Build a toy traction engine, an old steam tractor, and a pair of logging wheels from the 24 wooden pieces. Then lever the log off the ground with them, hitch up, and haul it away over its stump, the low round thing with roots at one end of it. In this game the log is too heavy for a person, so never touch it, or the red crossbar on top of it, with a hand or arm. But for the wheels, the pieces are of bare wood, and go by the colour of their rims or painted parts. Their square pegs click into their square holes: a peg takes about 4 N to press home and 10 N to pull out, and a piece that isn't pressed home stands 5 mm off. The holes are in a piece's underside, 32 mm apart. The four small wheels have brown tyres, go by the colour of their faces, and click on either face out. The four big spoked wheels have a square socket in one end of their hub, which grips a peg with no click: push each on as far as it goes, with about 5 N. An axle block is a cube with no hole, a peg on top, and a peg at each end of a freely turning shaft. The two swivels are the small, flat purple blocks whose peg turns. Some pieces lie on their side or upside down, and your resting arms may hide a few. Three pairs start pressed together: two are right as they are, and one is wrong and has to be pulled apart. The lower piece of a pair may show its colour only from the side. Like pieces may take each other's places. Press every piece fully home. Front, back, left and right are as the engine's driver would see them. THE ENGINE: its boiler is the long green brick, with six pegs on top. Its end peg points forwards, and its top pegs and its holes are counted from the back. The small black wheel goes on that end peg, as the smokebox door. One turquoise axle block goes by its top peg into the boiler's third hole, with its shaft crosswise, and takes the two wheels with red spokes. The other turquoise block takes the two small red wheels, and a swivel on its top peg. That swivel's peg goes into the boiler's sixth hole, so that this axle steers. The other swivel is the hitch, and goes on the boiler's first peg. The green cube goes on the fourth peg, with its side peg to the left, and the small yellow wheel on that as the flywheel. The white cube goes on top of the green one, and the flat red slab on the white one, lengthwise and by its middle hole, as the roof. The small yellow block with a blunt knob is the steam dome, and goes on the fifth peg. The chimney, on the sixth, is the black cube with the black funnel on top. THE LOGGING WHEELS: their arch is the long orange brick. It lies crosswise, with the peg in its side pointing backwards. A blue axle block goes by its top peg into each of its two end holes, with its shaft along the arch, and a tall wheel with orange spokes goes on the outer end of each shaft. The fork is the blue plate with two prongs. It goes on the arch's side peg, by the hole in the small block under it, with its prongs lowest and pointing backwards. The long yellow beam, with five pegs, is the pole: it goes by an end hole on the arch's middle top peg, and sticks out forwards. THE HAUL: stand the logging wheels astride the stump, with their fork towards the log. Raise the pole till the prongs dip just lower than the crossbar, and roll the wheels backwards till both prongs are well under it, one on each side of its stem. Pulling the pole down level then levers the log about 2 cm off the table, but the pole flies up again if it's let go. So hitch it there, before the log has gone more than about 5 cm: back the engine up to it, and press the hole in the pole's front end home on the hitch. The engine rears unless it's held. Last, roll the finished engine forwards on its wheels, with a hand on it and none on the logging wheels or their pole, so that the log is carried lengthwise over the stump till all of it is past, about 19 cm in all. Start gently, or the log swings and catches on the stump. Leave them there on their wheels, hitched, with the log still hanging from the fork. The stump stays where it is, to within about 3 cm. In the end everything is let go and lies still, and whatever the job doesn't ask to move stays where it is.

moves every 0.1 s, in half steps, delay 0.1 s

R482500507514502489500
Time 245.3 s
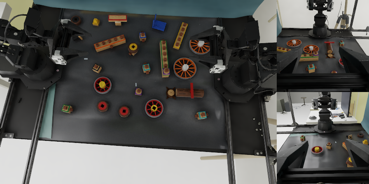C574 R542627327400496500500499600065 L461635333599502489489498401065

R467498513529504481500
R443492523551502468500
R427488533562502459500
R420494542568498453500
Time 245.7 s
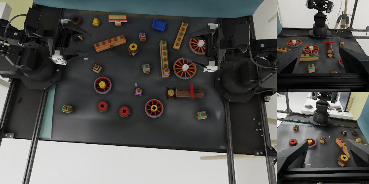C574 R534630330401515501497474597065 L461635333599502489489498401065

R420498546568494451500
R420502546566486451500
R422502545562482451500
R428510547554480450500
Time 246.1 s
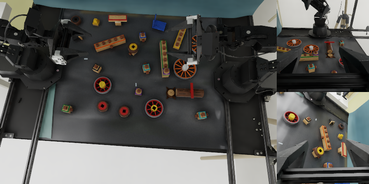C574 R521634338411545507475438575065 L461635333599502489489498401065

R430512547554476450500
R434516549552468450500
R438518551550464448500
R444524551546460448500
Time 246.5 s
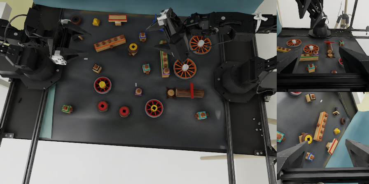C574 R509641345430570510439433543065 L461635333599502488489498401065

R448528548542456448500
R454532550538450450500
R456534550534448450500
R464536550526446451500
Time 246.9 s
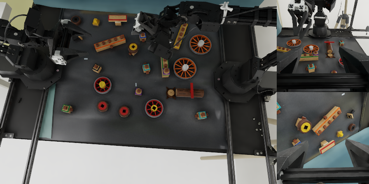C574 R501651353454588511411454502065 L461635333599502488489498401065

R470536549522442451500
R478540549516438453500
R482542547512436453500
R490546544504434456500
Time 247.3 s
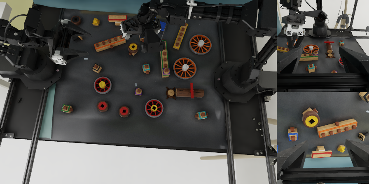C574 R496664361481598509409486461065 L461635333599502488489498401065

R494546542500434456500
R502556536496444464500
R505566530495454472500
R503554522497474488500
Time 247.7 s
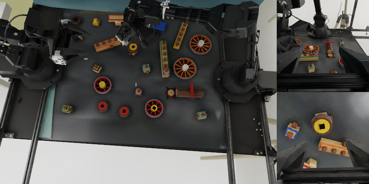C574 R496680366505600504429507430065 L461635333599502488489498401065

R503540516500490498500
R500506510
R502488506
R502476506
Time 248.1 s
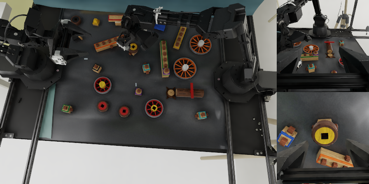C574 R495688367507600504432507427065 L461635333599502488488498401065

R502474508
R502474506
R502474506
R502474506
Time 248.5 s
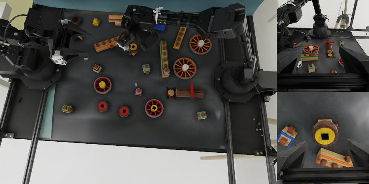C574 R496687367507600504432508427065 L461635333599502488488498401065

R502480504
R500486502
R500492500
R498496500
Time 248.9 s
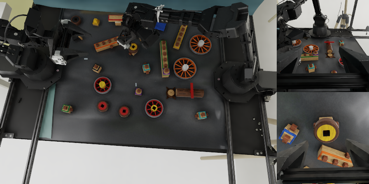C574 R496685368506600504432507427065 L461635333599502488488498401065

hold
hold
hold
R504534498498498498500 L523520517506494498490
R506568496498494496500 L546538536514488497490
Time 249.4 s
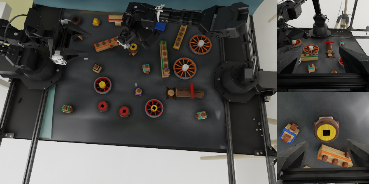C574 R496685368506600504432507427065 L463636333599502488488499401061

R506576498498496496500 L561582555516490497494
R506572498 L565612567516494497500
R506552498 L562620553502504496500
R506538498 L558614533490510496500
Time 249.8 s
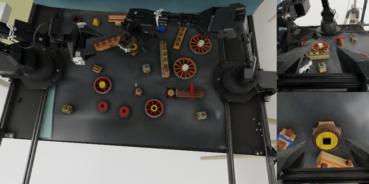C574 R496693368505600504434507425065 L475654343600503492492507401056

R506528498 L557568514488510497500
R506524498 L562522505494504494500
R506524498498500496460 L542496502
R506524498498500496460 L518488497
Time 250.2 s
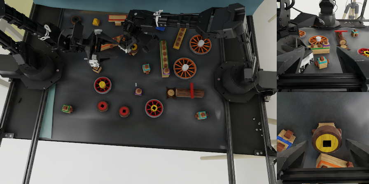C574 R496694367506600504434507425052 L484664344599503488488501401056

R504520498498500496460 L504486498
R504516500498500496460 L500484502
R504516500498500496460 L500484504
R504516500500500498460 L500484502
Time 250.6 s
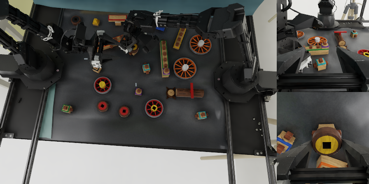C574 R496694367506600504434507425051 L485664343599502487487500401056

R504516500 L500486502
R504516498 L500488502
R500508500 L500492500
R500502500500500500490
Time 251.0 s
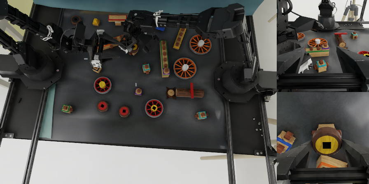C574 R496694367506600504434507425051 L485663343599501488488501401056

R496478500500502504490
R492452500502506506490
R470444505509520528490
R446432510518532551490
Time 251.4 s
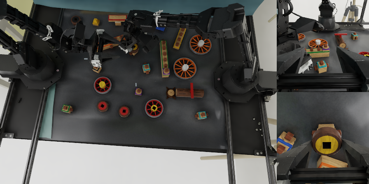C574 R496693368503600505430506429051 L485662344599500488488501401056

R454444508516524543490
R476464499507508524490
R490474490502500510490
R492474492502500506490
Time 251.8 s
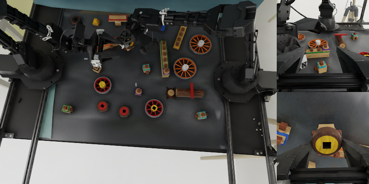C574 R491689370488599511423497437051 L485662344599500488488501401056

R492476492
R492474492502500506490
R490476492502498506490
R492484490
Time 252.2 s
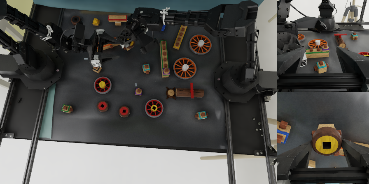C574 R491686370486598512422497437051 L485662343599500488488502401056

R494494490
R496498490 L500502504
R496498492
R496498492 L500502504
R496498494 L500502504
R496498494 L500502504
R496498494
R496498494
R496498496
R496498496
R496498496
R496498498 L500502504
R496498496
R498500496
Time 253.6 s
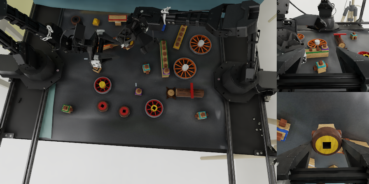C574 R491686370486598512423497437051 L485663343599501487487502401055

R498500496 L500498504
R498500496 L500498504
R498500496 L500498504
R498500496 L500498504
L500498504
R500480508511496512490 L500498504
R503462518523492523490 L500498504
R515434523538486538490 L504498504484500499500
R525414529548482548490 L508500502468500497500
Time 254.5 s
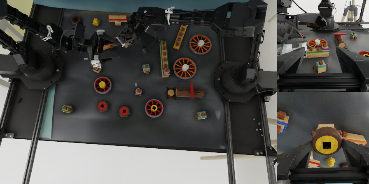C574 R490679371472593522427494432051 L485663343599500488488499401055

R541406522552476554490 L516500497446504494500
R555412526552474552490 L520500489432508491500
R568424495544464550490 L521500487425510489500
R574434461538454548490 L521502485425512489500
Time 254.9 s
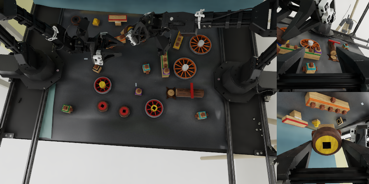C574 R494657367435567537444492417051 L488663343599493490488459410055

R585456434534450547490 L519504485423512489500
R593474422532452545490 L517504481423516489500
R590510418524456539490 L515506479423518487500
R587542420515462531490 L515506477423520487500
